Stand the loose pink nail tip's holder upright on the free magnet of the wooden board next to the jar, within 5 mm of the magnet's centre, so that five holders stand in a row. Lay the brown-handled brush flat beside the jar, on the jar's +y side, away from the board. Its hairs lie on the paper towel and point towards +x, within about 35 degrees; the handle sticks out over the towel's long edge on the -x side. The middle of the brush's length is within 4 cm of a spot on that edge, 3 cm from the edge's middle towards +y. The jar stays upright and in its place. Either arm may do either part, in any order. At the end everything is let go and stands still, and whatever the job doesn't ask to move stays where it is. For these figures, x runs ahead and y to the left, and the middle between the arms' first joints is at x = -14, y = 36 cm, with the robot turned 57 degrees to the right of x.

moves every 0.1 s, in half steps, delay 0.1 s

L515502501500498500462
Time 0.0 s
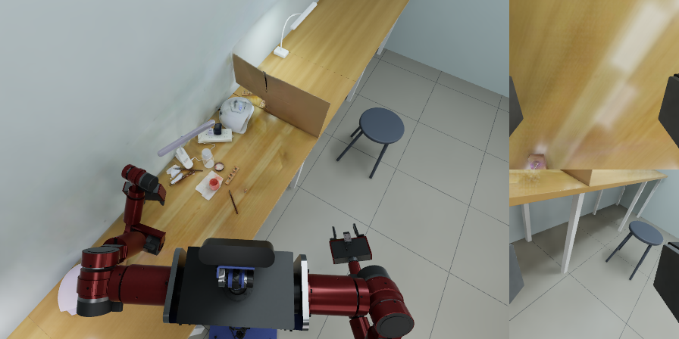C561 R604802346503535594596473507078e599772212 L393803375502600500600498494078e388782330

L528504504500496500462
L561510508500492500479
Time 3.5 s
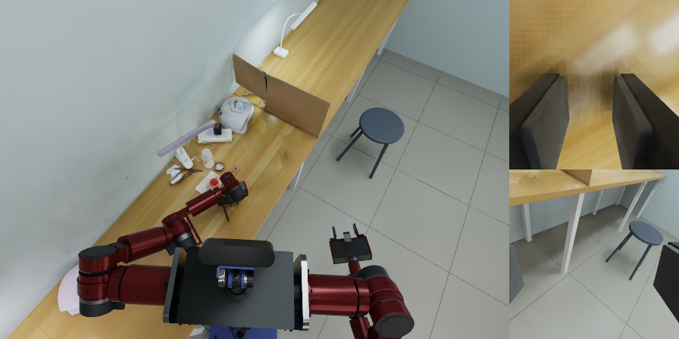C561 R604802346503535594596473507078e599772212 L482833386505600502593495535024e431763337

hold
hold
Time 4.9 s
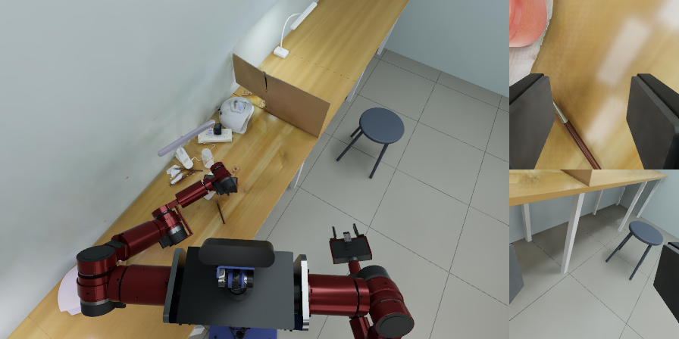C561 R604802346503535594596473507078e599772212 L469823396501600507599500490041e421760344

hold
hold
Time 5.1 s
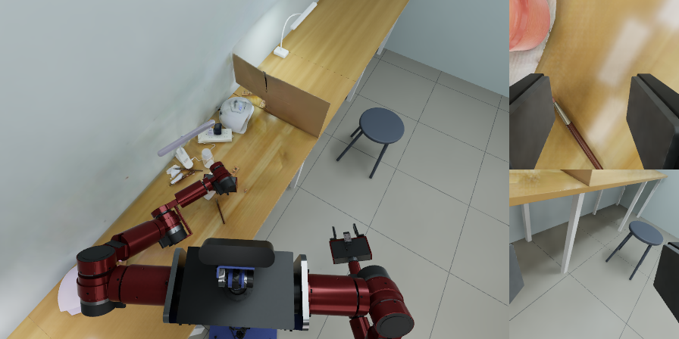C561 R604802346503535594596473507078e599772212 L469823396501600507599500489041e421760344

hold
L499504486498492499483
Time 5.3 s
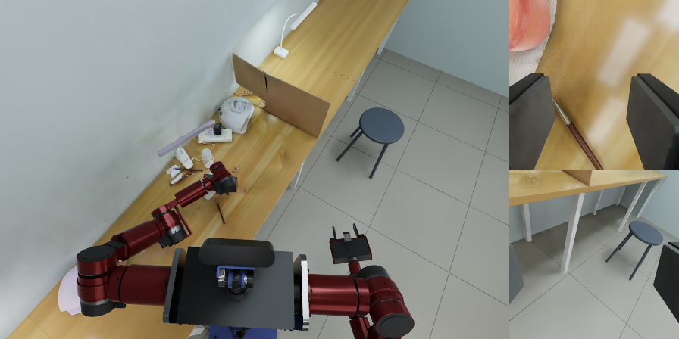C561 R604802346503535594596473507078e599772212 L469823396501600507600500491035e420761344

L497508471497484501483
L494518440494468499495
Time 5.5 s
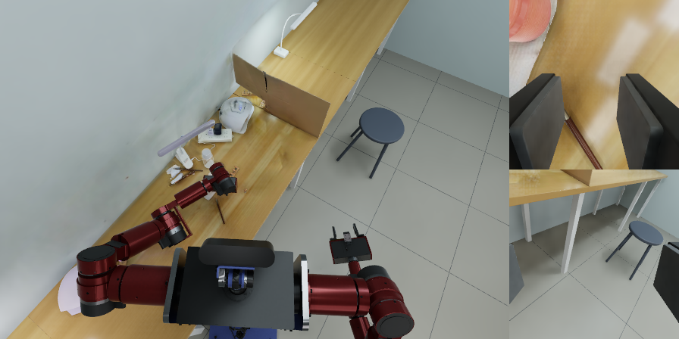C561 R604802346503535594596473507078e599772212 L468823393500600506600500496025e420763342

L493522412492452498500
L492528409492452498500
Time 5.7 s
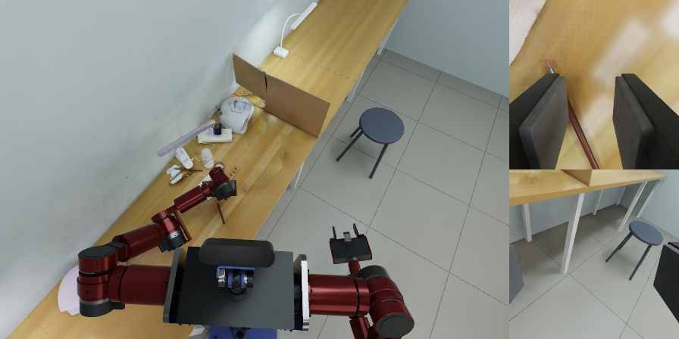C561 R604802346503535594596473507078e599772212 L467826382500600503598500519025e419771337

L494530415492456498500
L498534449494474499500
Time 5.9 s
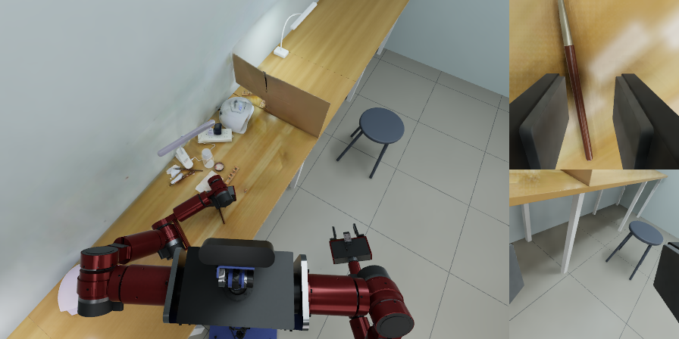C561 R604802346503535594596473507078e599772212 L466828375500600501595500532025e419776333

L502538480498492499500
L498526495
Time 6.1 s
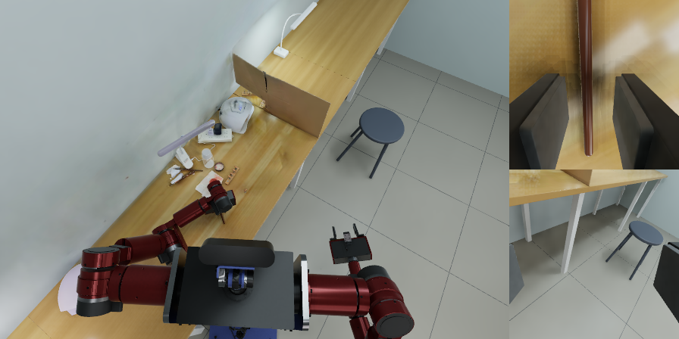C561 R604802346503535594596473507078e599772212 L467832373500600500594499535025e418778330

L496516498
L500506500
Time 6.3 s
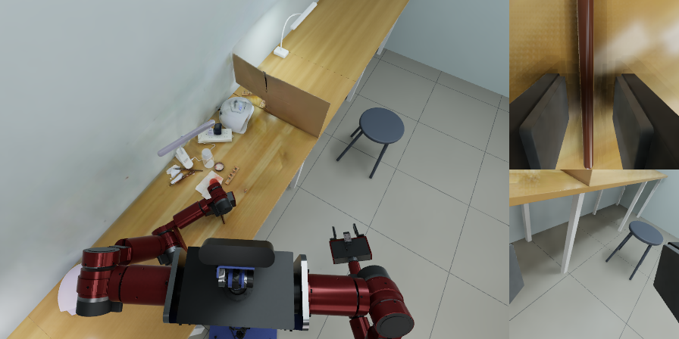C561 R604802346503535594596473507078e599772212 L467834373500600500594500535025e418779330

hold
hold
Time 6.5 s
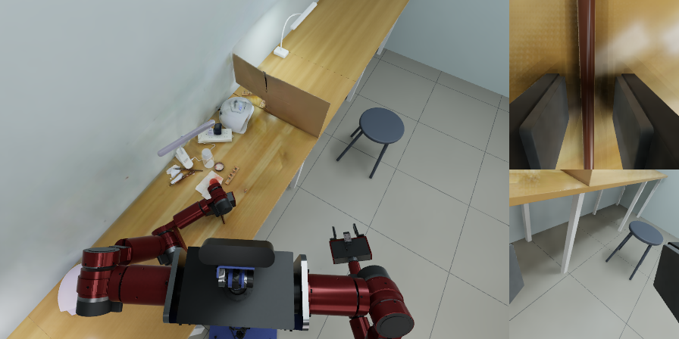C561 R604802346503535594596473507078e599772212 L467834373500600500594500535025e418779329

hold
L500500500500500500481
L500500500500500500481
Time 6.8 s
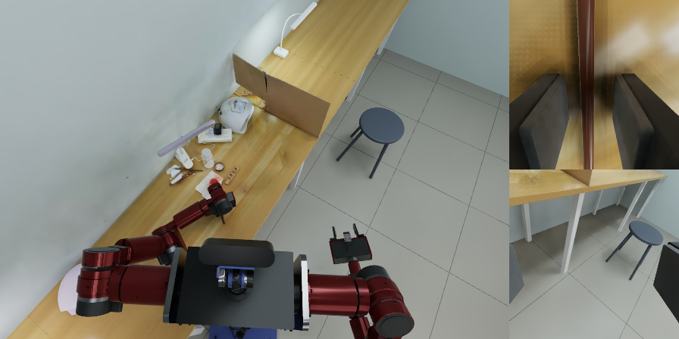C561 R604802346503535594596473507078e599772212 L467834373500600500594500535008e418779329

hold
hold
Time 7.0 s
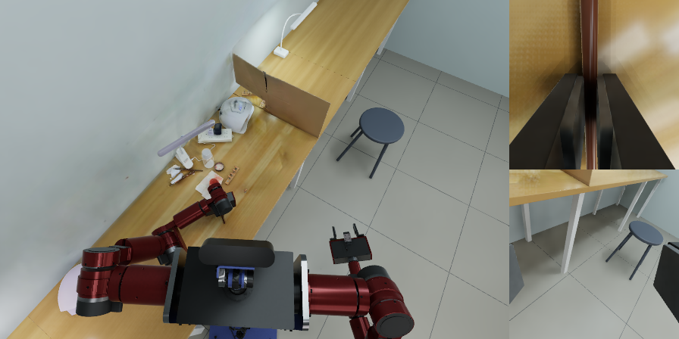C561 R604802346503535594596473507078e599772212 L467834373500600500594500535006e418779329

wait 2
L500490500
L500478500
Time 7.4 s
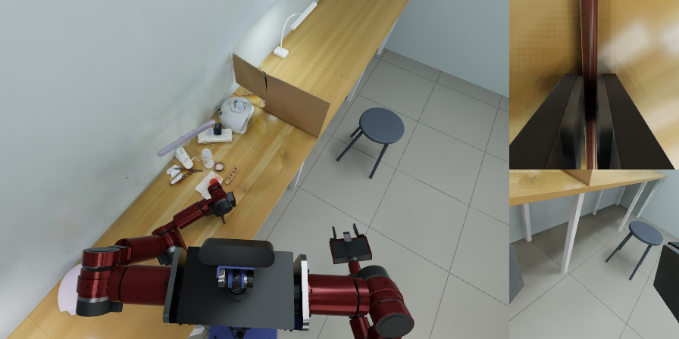C561 R604802346503535594596473507078e599772212 L466833373500600500594500535006e418779330

L502470501
L502464501
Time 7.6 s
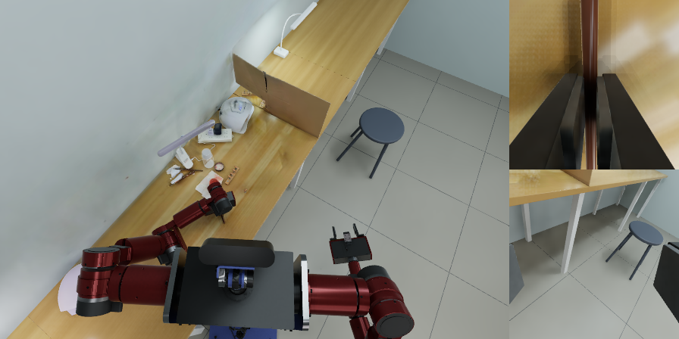C561 R604802346503535594596473507078e599772212 L466829373500600500594500535006e419778330

L502476501
L502488501
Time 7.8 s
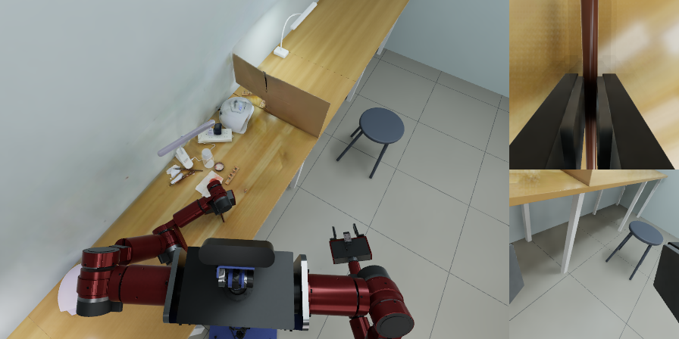C561 R604802346503535594596473507078e599772212 L467827373500600500594500535006e419778331

L500494500
L499498502500500500506
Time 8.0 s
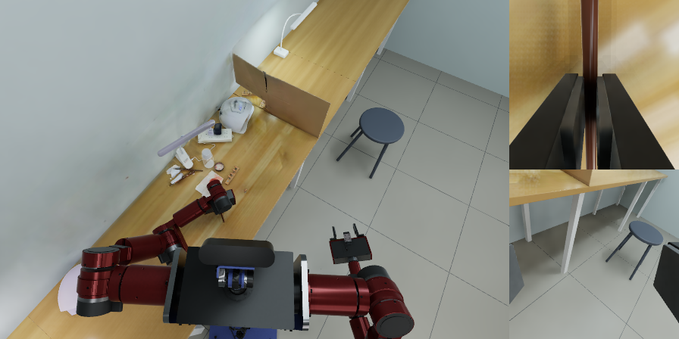C561 R604802346503535594596473507078e599772212 L467826373500600500594500535006e419777331

hold
hold
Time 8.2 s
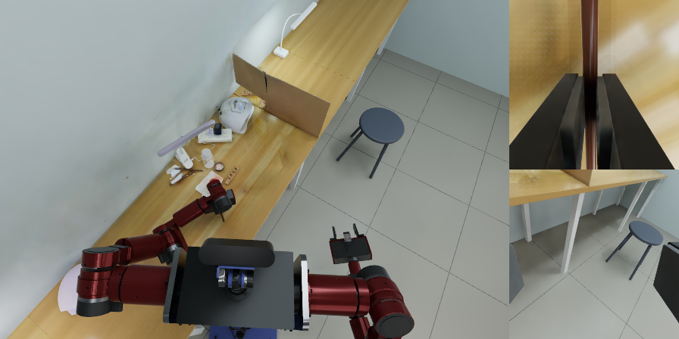C561 R604802346503535594596473507078e599772212 L466826374500600500593500536006e419777331

hold
L493500512500494500500
L484502525500486500500
L465502556500468500500
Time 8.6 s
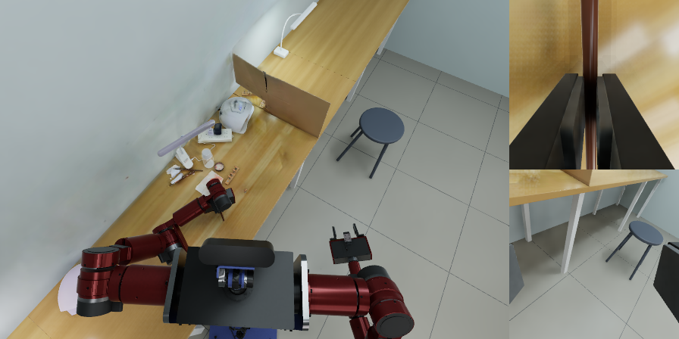C561 R604802346503535594596473507078e599772212 L465826376500600500592500539006e418776332

L449504582500454500500
L447504581500454500500
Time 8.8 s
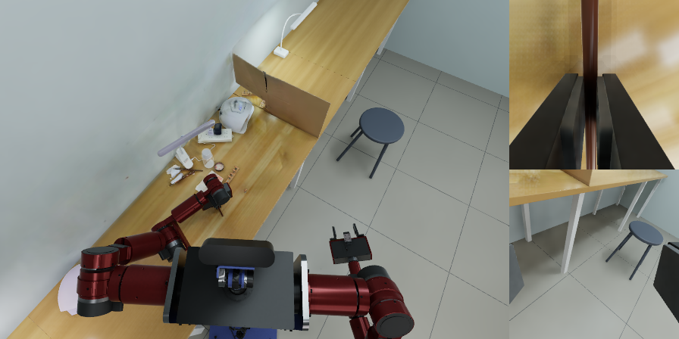C561 R604802346503535594596473507078e599772212 L460827384500600500584500555006e417774335

L454504573500460500500
L472518544499476502500
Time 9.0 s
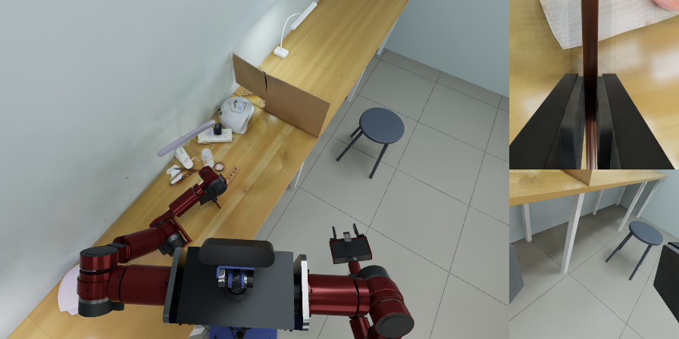C561 R604802346503535594596473507078e599772212 L455828392500600500574500567006e417771338

L489528517499492502500
L496524503
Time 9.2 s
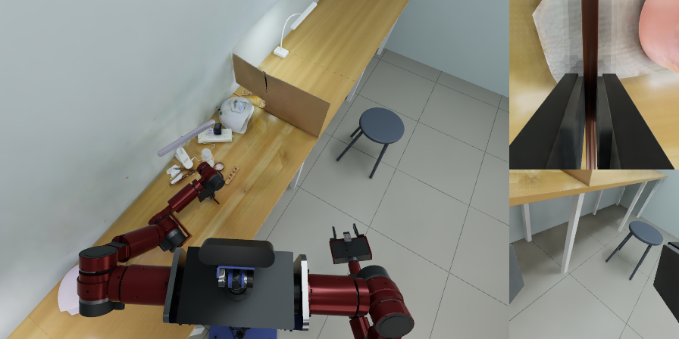C561 R604802346503535594596473507078e599772212 L454831394500600500572500570006e416769339

L498514499
L498508499
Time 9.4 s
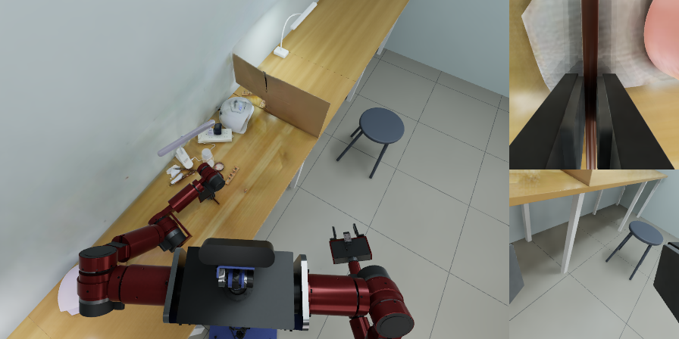C561 R604802346503535594596473507078e599772212 L454832394500600500572500570006e416769339

hold
hold
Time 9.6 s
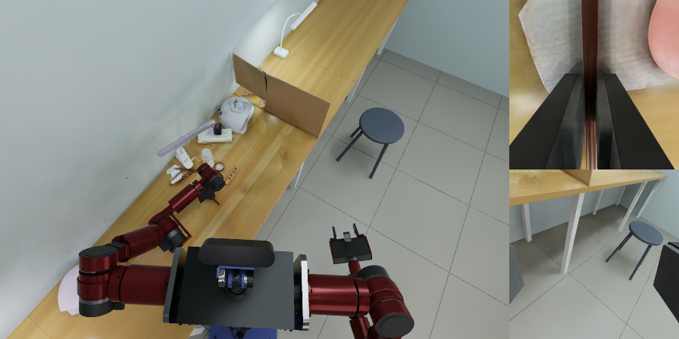C561 R604802346503535594596473507078e599772212 L454833394500600500572500570006e416769339

hold
L500500500500500500514
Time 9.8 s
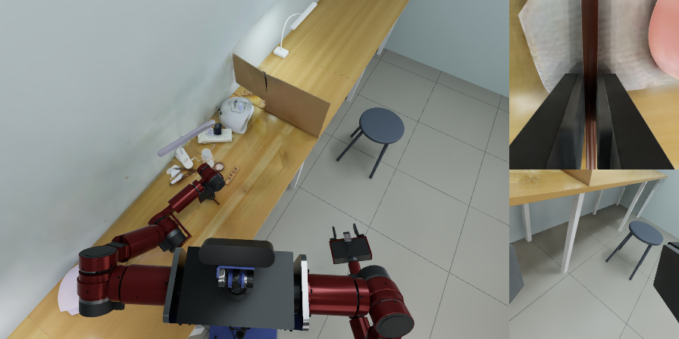C561 R604802346503535594596473507078e599772212 L454833394500600500572500570006e416769339

L500500500500500500513
hold
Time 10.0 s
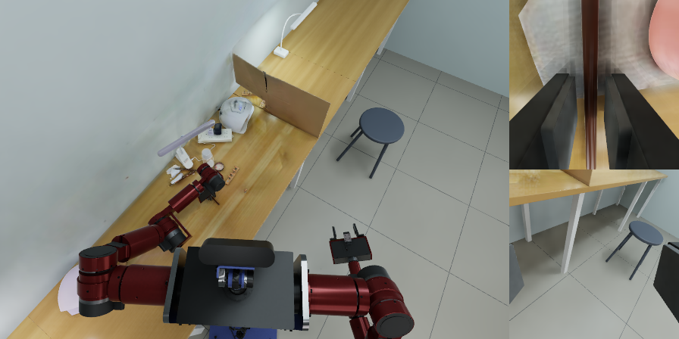C561 R604802346503535594596473507078e599772212 L454833394500600500572500570019e416769339

hold
hold
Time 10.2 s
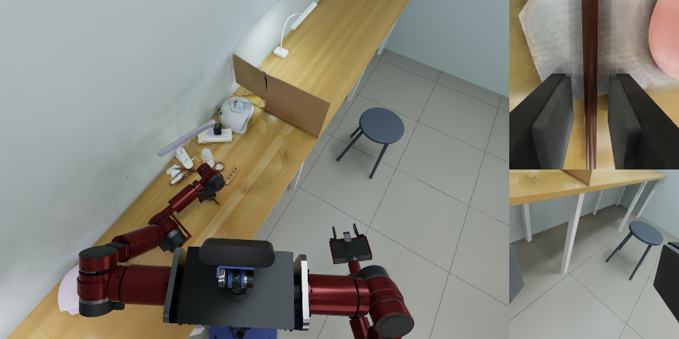C561 R604802346503535594596473507078e599772212 L453832394500600499572501570019e416769339

hold
L500486500
L502470501
L520468504507518499513
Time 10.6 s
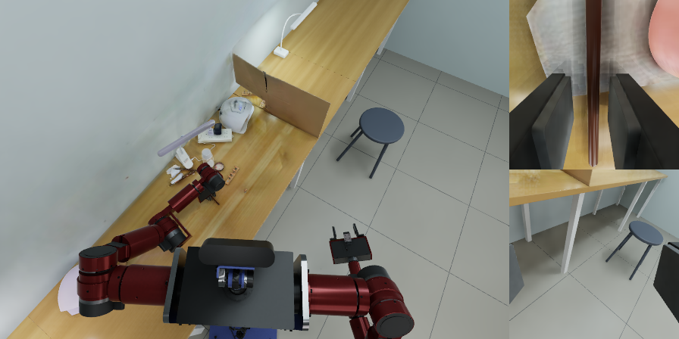C561 R604802346503535594596473507078e599772212 L454829394500600500574500568024e416769339

L537470507512534499513
L555482507515552501500
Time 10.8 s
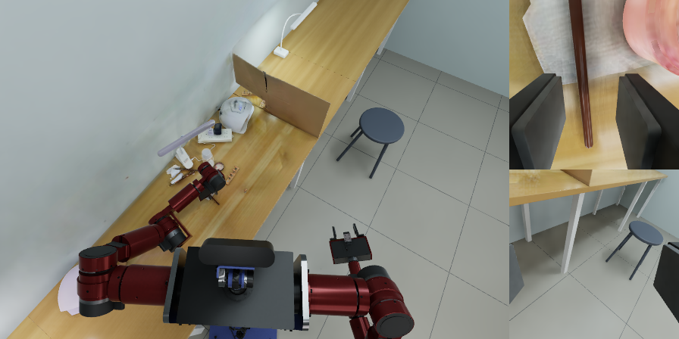C561 R604802346503535594596473507078e599772212 L457827395500600504580498560032e417768339

L570490509520566502500
L576492507520570502500
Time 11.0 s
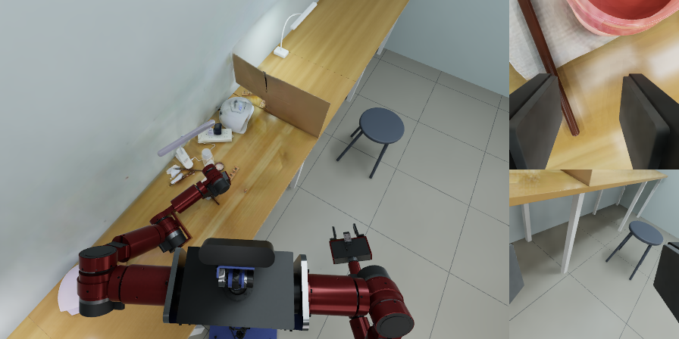C561 R604802346503535594596473507078e599772212 L465826396501599511593495537032e419768340

L576494507520572502500
L575492509521570502500
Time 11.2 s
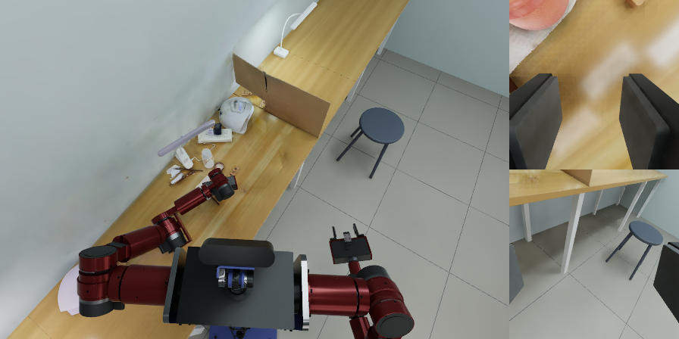C561 R604802346503535594596473507078e599772212 L475825397506598520600493502032e420767340

L575492509521570502500
L573494508520568502500
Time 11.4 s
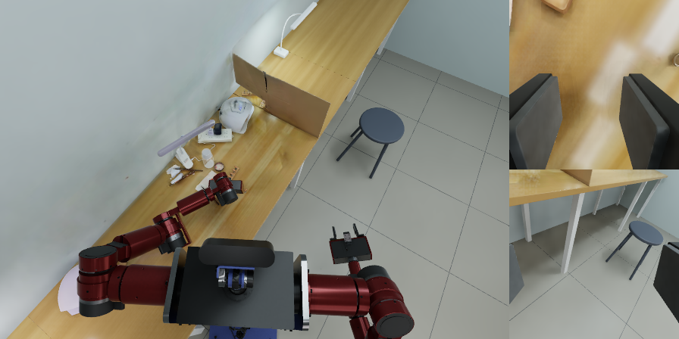C561 R604802346503535594596473507078e599772212 L481824398510597524598494481032e421766340

L570494509520566502500e523498492
L550494504513548500500e523502487
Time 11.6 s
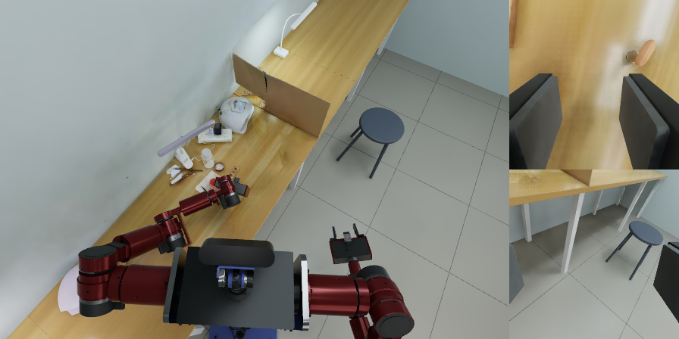C561 R604802346503535594596473507078e599772212 L489824399516595529590498456032e423765340

L539496499507532499500
L522498501506518501500
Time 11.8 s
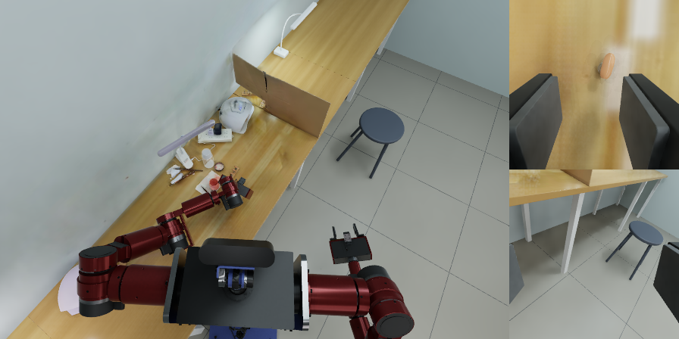C561 R604802346503535594596473507078e599772212 L493824399520594529583499445032e425765339

L511498501503508499500
L504498500
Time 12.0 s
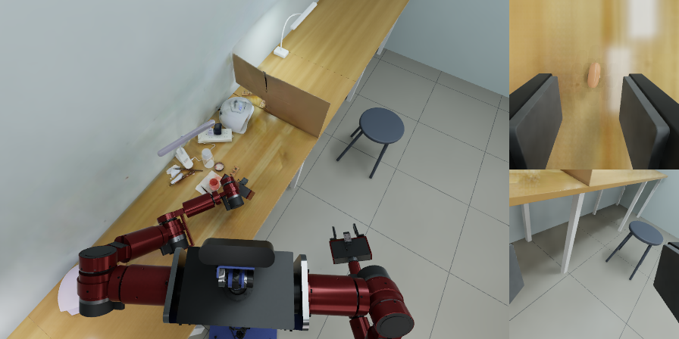C561 R604802346503535594596473507078e599772212 L494823399521593529582500442032e425765339

Le509504491
Le509504491
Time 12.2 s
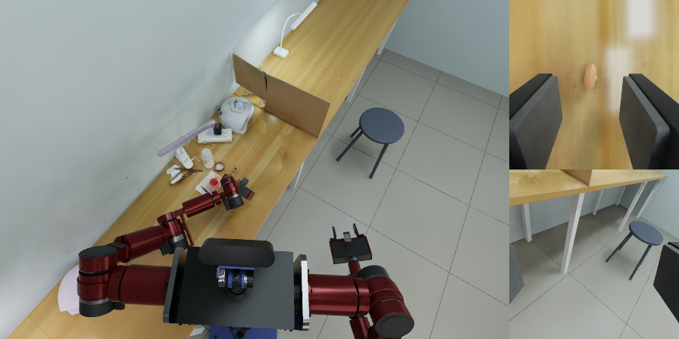C561 R604802346503535594596473507078e599772212 L494823400521593530581500442032e425765339

L504500497
hold
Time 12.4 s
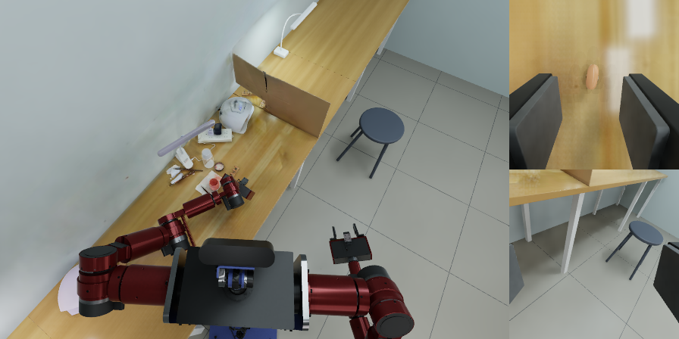C561 R604802346503535594596473507078e599772212 L494823399521593529581500442032e426766338

hold
hold
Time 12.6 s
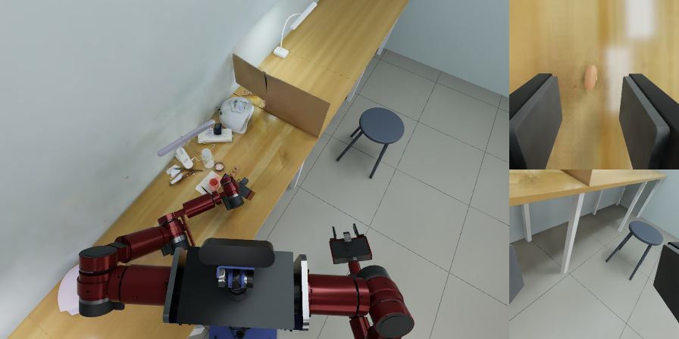C561 R604802346503535594596473507078e599772212 L494823399521593529582500442032e426765338

hold
hold
